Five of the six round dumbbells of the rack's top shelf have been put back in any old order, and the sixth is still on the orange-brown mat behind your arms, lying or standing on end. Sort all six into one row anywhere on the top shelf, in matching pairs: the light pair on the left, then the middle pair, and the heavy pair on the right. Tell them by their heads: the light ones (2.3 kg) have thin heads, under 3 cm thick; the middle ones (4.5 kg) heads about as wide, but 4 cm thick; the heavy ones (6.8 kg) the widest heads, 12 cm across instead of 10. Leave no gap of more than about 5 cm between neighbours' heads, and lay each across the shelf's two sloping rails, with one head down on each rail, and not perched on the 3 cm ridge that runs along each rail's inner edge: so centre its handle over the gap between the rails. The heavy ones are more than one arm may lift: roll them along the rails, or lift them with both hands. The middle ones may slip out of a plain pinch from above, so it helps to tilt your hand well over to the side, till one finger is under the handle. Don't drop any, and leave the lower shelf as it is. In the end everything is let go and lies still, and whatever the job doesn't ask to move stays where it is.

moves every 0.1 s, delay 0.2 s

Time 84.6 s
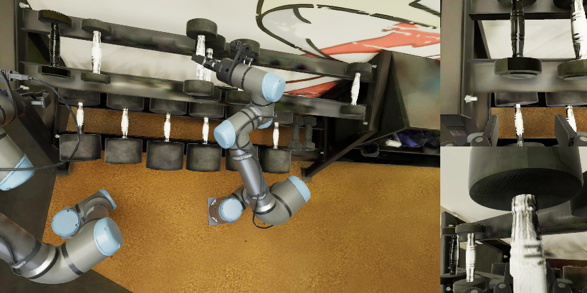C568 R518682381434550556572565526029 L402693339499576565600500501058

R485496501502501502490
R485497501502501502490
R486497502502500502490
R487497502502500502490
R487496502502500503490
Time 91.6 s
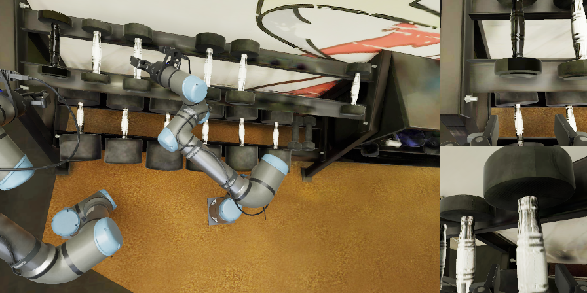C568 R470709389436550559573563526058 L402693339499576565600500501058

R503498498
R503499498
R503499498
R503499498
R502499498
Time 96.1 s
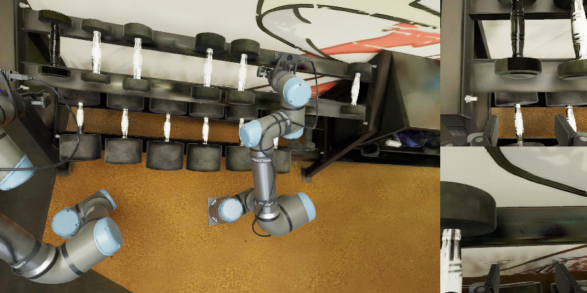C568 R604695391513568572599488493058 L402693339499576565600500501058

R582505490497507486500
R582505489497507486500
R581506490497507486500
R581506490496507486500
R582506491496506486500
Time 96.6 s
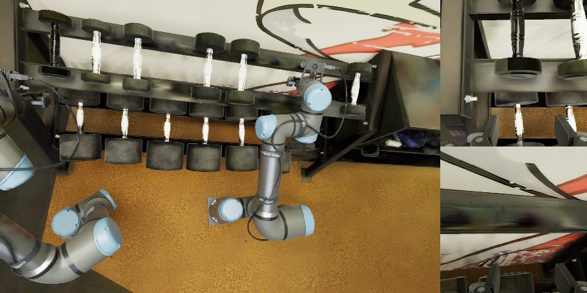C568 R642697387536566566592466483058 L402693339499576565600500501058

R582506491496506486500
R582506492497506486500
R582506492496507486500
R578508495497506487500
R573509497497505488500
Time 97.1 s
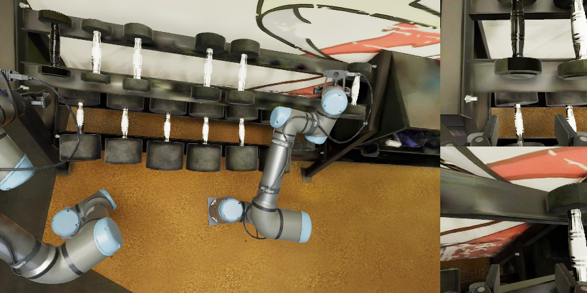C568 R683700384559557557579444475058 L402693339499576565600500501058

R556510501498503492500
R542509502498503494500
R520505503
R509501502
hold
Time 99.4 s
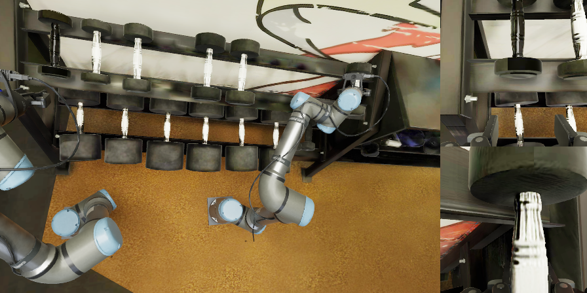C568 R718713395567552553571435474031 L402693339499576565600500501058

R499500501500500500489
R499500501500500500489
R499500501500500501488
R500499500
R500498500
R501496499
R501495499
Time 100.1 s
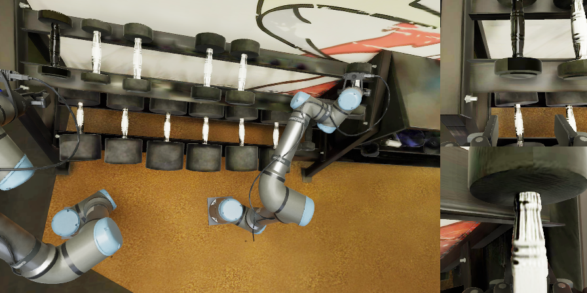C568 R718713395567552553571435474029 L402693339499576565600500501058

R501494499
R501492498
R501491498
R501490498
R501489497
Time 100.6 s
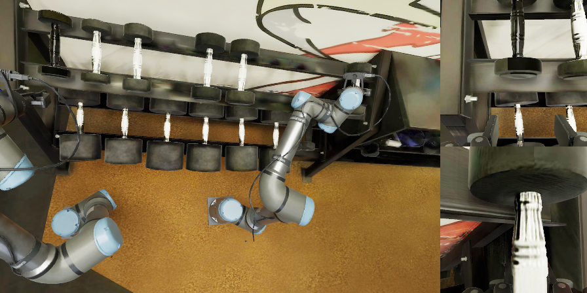C568 R718713395566554552572436475029 L402693339499576565600500501058

R501487497
R501486497502500498490
R500485496503500498490
R500483496503500498490
R500482495503501498490
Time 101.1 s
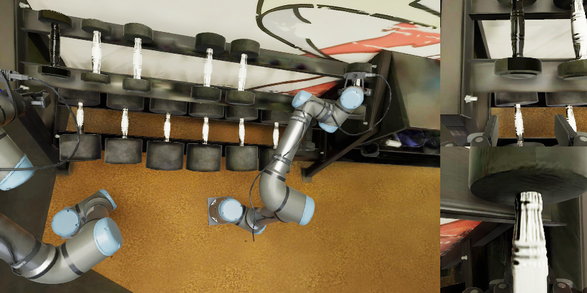C568 R718713395566554552572435476029 L402693339499576565600500501058

R500478494503501498490
R501478493503501499490
R499474493503500499490
R500474491503500499490
R495473491503500498490
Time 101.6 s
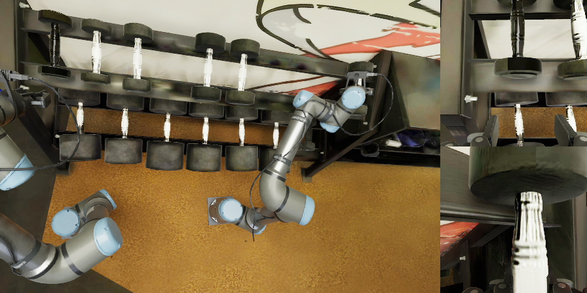C568 R718710394566554552572436475029 L402693339499576565600500501058

R491473490503501498490
R485475492502501498490
R483477493503501498490
R482481494503500498490
R482483494503500499490
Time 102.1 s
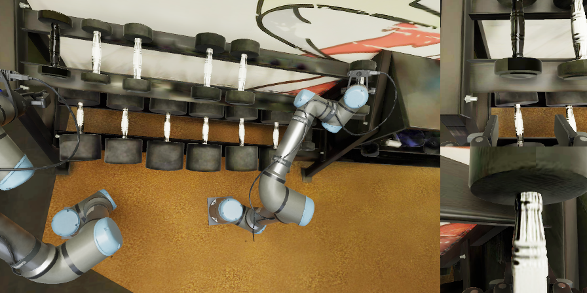C568 R714705392566554552572435476029 L402693339499576565600500501058

R482483494503500499490
R481484494503501499490
R482483494503501498490
R482484494503501498490
R482484494503500498490
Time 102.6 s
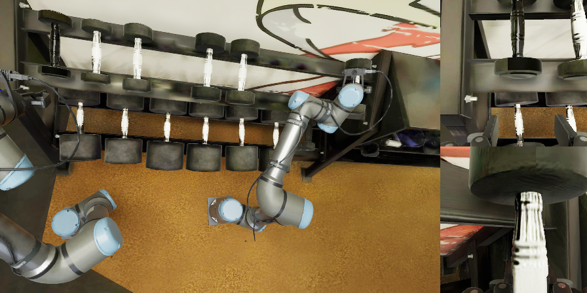C568 R706703392566554552572435475029 L402693339499576565600500501058

R482485494
R482484494
R482485494
R482485494
R483485494
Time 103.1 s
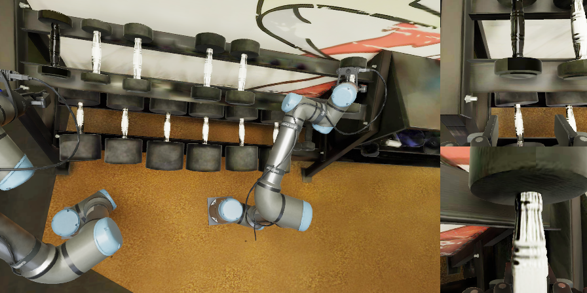C568 R698701391566553553572435476029 L402693339499576565600500501058

R483485495
R483485495
R483486494
R483486494
R483486494
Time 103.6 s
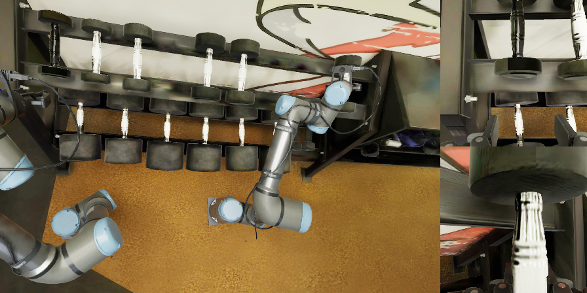C568 R690700390566553553572435476029 L402693339499576565600500501058

R483485494
R483486494
R483487494
R483488495
R483489495
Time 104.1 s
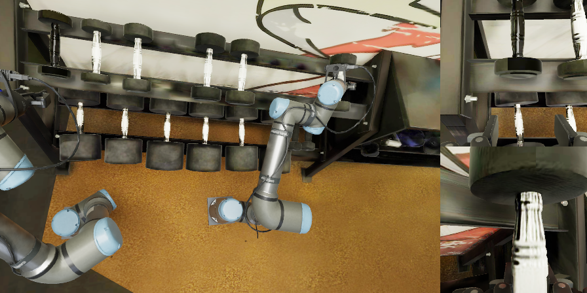C568 R681698389566553553572435476029 L402693339499576565600500501058

R487488496
R487491496
R487492497
R483494497
R484494498
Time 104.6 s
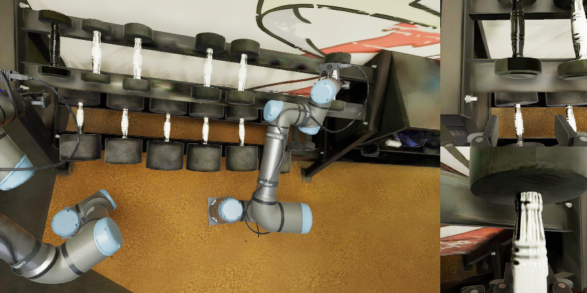C568 R674698389566553553572435476029 L402693339499576565600500501058

R484495497
R484494498
R485495497
R484494498
R485494498
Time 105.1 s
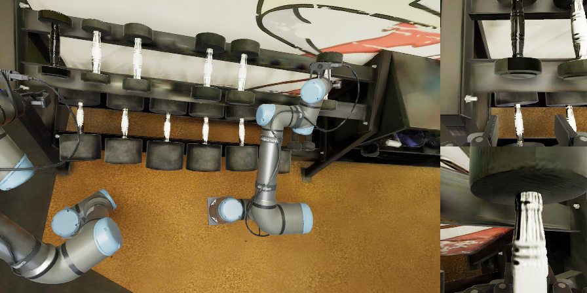C568 R666700390566553553572435475029 L402693339499576565600500501058

R484494498
R485495498
R485495498
R485495498
R485495498
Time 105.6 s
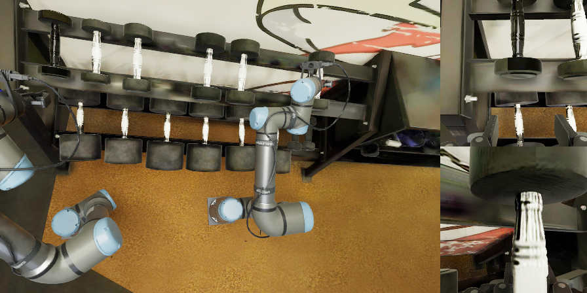C568 R657702391566553553572435475029 L402693339499576565600500501058

R485495498
R486495499
R486495498
R485495498
R485495498
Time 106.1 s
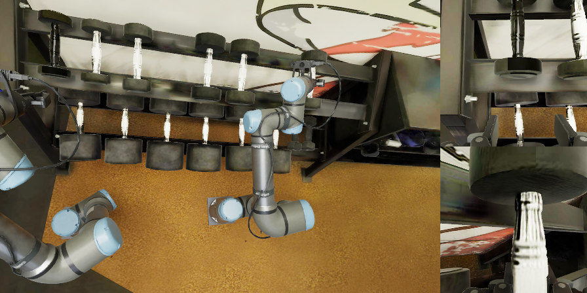C568 R650703391566553553571435475029 L402693339499576565600500501058

R485495499
R486495499
R487495499
R488495499
R489497500
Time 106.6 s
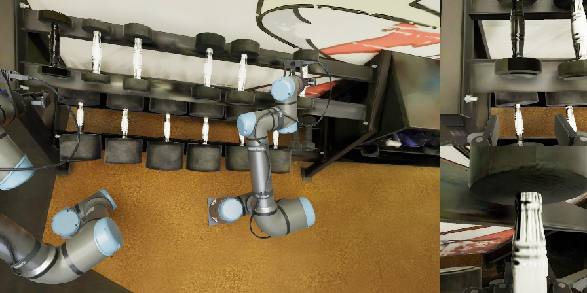C568 R642705392567553553571435475029 L402693339499576565600500501058

R490498501
R495502502
R499504502
R502504502
R503500501
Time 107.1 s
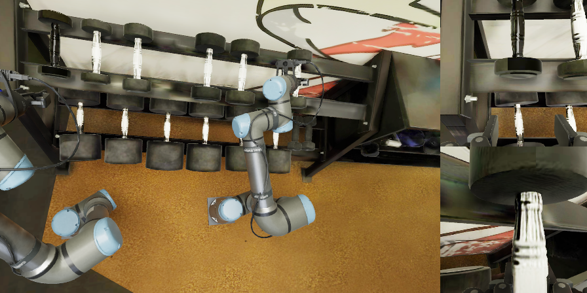C568 R637709393567553553571434476029 L402693339499576565600500501058

R503498501
R503497501
R503497500
R503497500
R502499500
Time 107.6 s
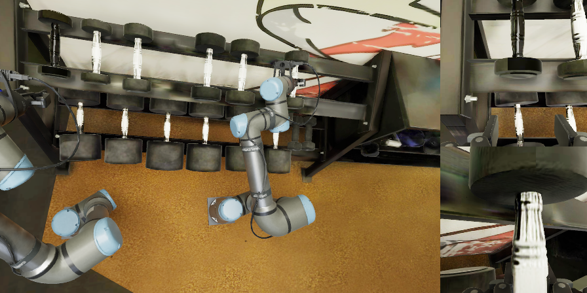C568 R637712395567553553571434475029 L402693339499576565600500501058

R502498500
R501498499
R501498499
R501498499501501500528
R501498499500501500528
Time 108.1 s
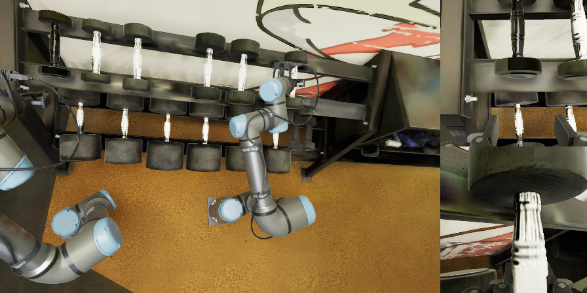C568 R637713395567552553571435474029 L402693339499576565600500501058

R501497499500501500528
R501498500500500500519
R496495497500500500506
R491492493
R481484484
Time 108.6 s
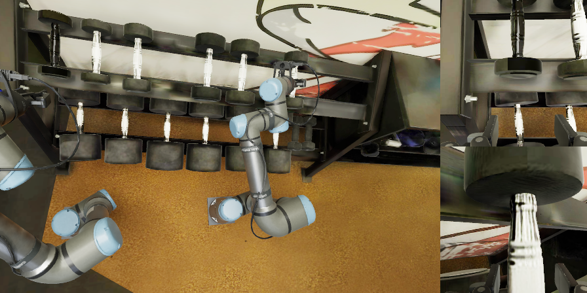C568 R636712394567552553571435474058 L402693339499576565600500501058

R474478478
R480483484
R491492493
R499500500
R498500500
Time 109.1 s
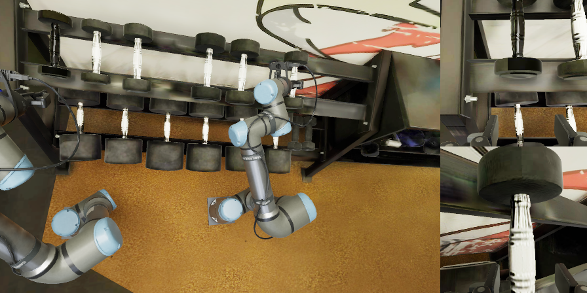C568 R629706388567552553571435474058 L402693339499576565600500501058

R500500500
R500500500
hold
hold
hold
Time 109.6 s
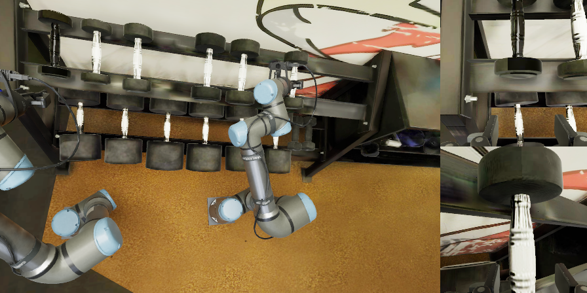C568 R629706388567552553571435473058 L402693339499576565600500501058

hold
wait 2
R497498496497498505500
R494497493494497510500
R499496492491493516500
R505497493491491520500
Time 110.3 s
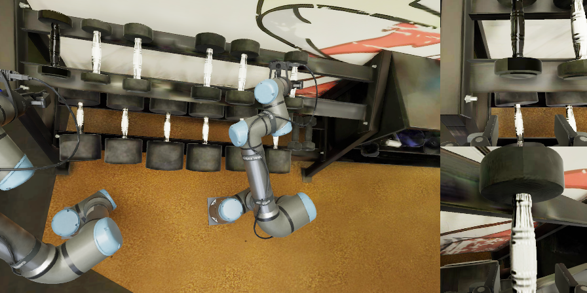C568 R628705387563557553575438477058 L402693339499576565600500501058

R512498490492489521500
R514499486492489521500
R513512489492490518500
R510522495492491516500
R505530508495493515500
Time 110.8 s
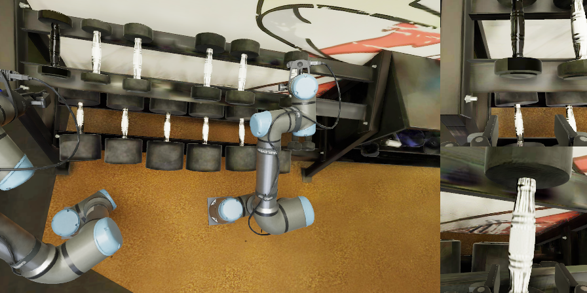C568 R632705382533580550593463498058 L402693339499576565600500501058

R503527517497495517500
R498517517499496520500
R495506510500496522500
R498490498502495527500
R503482490503495532500
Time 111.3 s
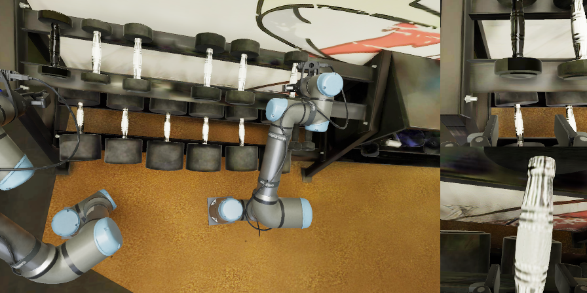C568 R632715387504588547599491508058 L402693339499576565600500501058

R512480486505494537500
R517485487505493540500
R522487493507493538500
R522485500509494536500
R516485505509496526500
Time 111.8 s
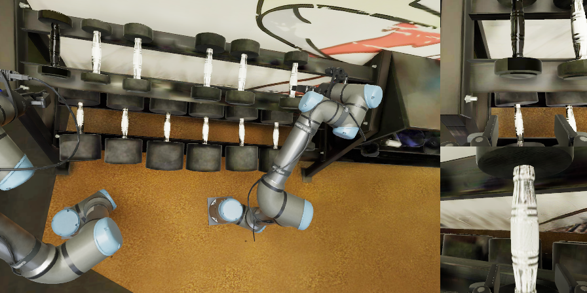C568 R638707382447569549584550520058 L402693339499576565600500501058

R512485507508497520500
R505490505505499509500
R503496502502500504500
hold
hold
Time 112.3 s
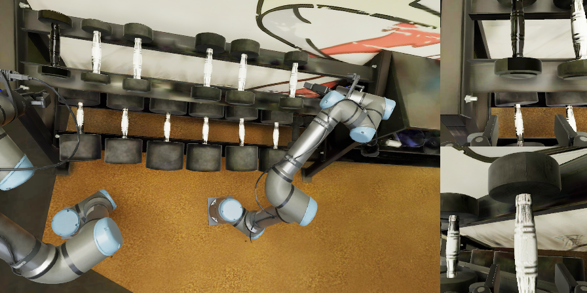C568 R642703385432551552570566527058 L402693339499576565600500501058

hold
hold
R494505506
R488510511
R482514516
R481515516
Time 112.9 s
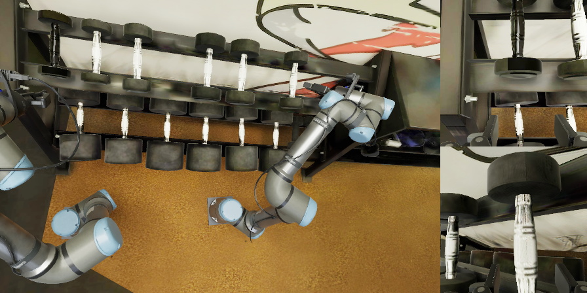C568 R640705387432551552570566527058 L402693339499576565600500501058

R483513514
R486511511
R488508509500499499492
R488509509500499499492
R489508508500500500481
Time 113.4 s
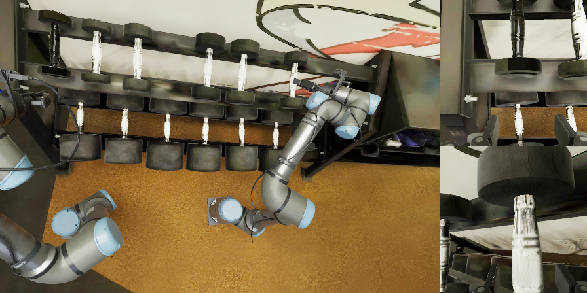C568 R633710392432551552570566527058 L402693339499576565600500501058

R490508508500500500488
R494504504500500500482
R497501501501500500493
R500500499500500500479
R500499499500500500486
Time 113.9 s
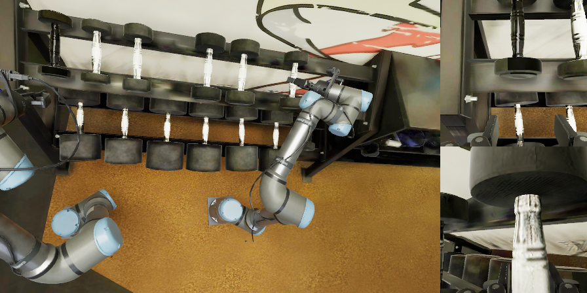C568 R629713395432552551570565528032 L402693339499576565600500501058

R500499499500500500486
R500498500501500500489
R500498500501500500489
R500498500500500500489
hold
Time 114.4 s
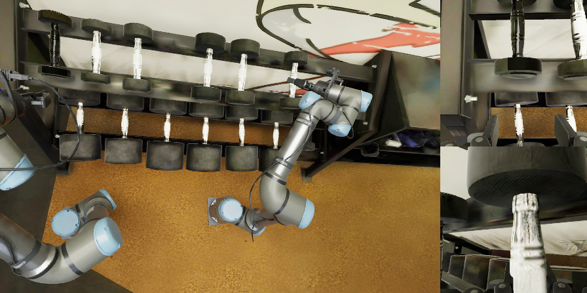C568 R629713395432552551570565528029 L402693339499576565600500501058

hold
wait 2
R500497499
R500496499
R499494499
R499493499
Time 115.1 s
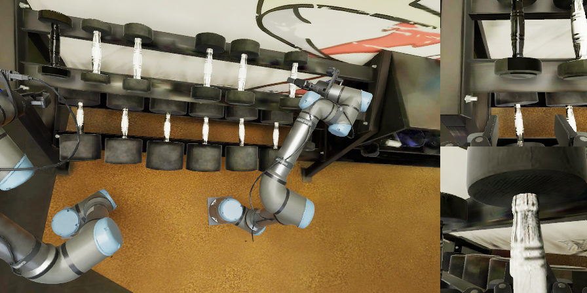C568 R629713395432552551570566527029 L402693339499576565600500501058

R499492498
R498491498
R498489498
R498488498
R498486497
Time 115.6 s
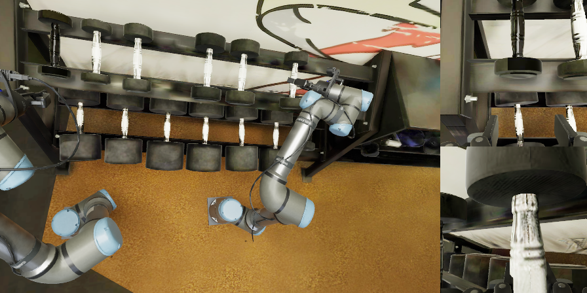C568 R629713395432553551570566527029 L402693339499576565600500501058

R498485496
R498481495
R498480494
R494477493
R490476492
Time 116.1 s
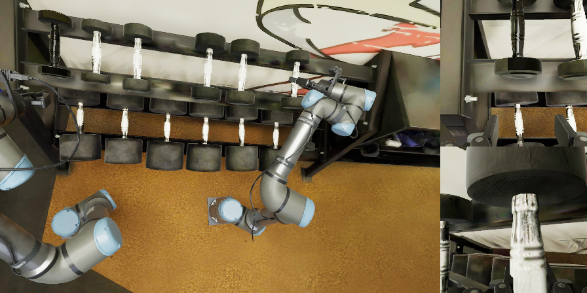C568 R629708393432553551570566526029 L402693339499576565600500501058

R485479493
R483481493
R482484494
R482485495
R481485495
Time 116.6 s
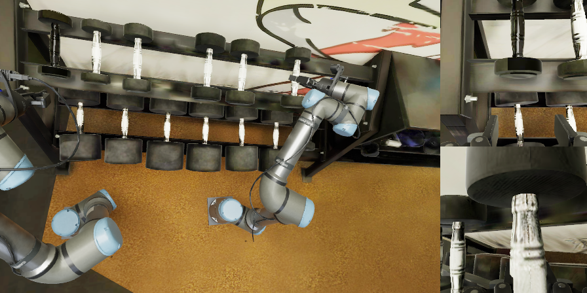C568 R624703391432553551570566526029 L402693339499576565600500501058

R481484494
R482484494
R484486495
R484486495
R483486495
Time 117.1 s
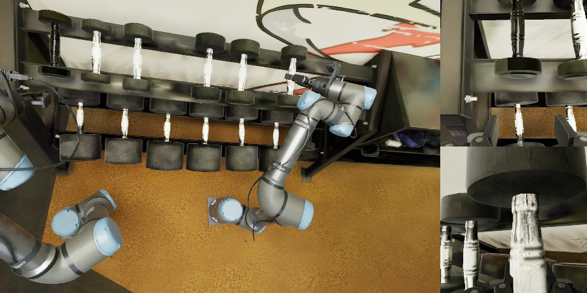C568 R617699389432553551570566526029 L402693339499576565600500501058

R482485494
R482485494
R482485494
R482485495
R482485495
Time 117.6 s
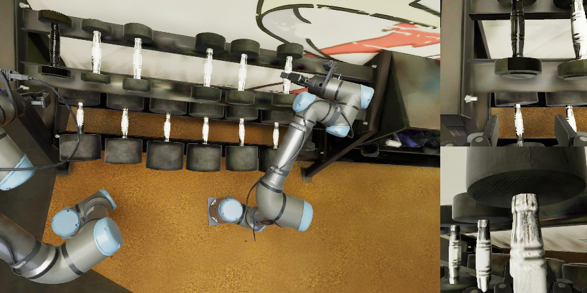C568 R610696388432553551570566526029 L402693339499576565600500501058

R484487495
R484486494
R484486494
R482485494
R481485494
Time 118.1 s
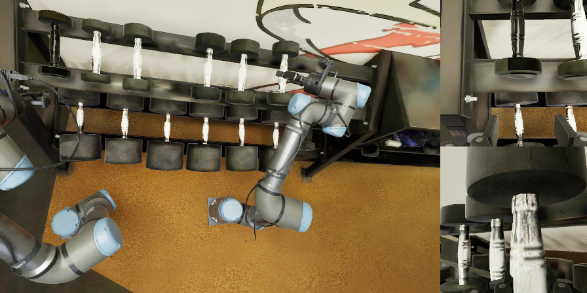C568 R604693387432553551571566526029 L402693339499576565600500501058

R482485494
R482485494
R483485494
R484485494
R485486494
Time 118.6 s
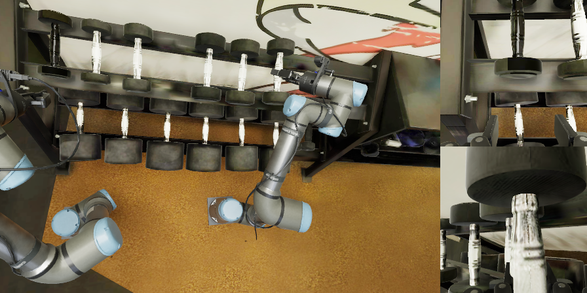C568 R596689385432553551571566526029 L402693339499576565600500501058

R484485494
R482484493
R482484493
R482484493503500500490
R482484493
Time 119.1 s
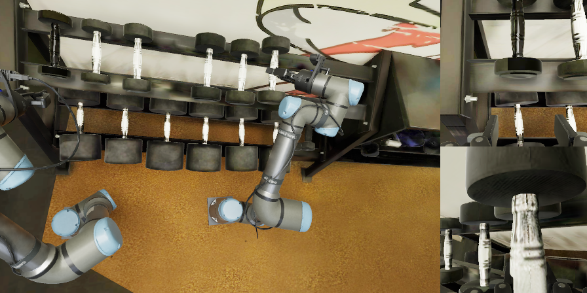C568 R589686383432553551571566526029 L402693339499576565600500501058

R482484493
R485486494
R485486495
R484485494
R481485494
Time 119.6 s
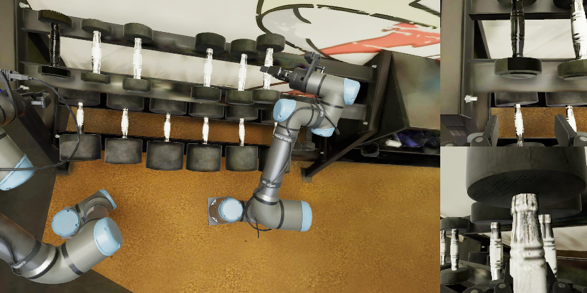C568 R582683382432553551571566526029 L402693339499576565600500501058

R482486494
R482486494
R482486494
R481486494
R481487495
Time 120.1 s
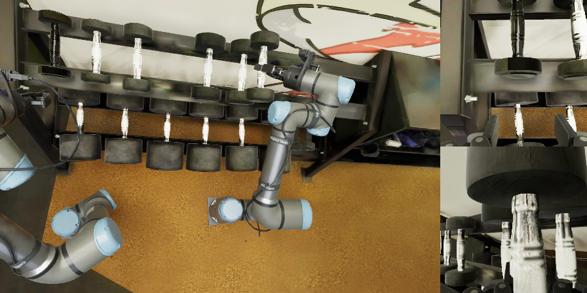C568 R575680381432553551571566526029 L402693339499576565600500501058

R481488495
R482490496
R482491496
R482491496
R481490496
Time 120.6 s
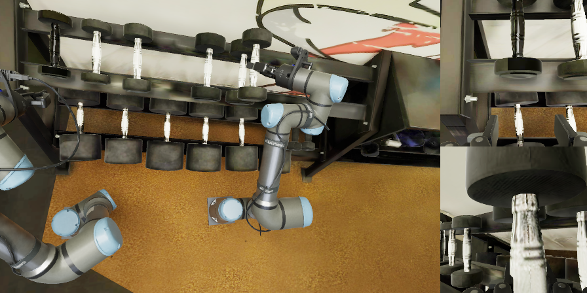C568 R567679380432553551571565526029 L402693339499576565600500501058

R482491496
R482492497
R482492497
R481492497
R482492497
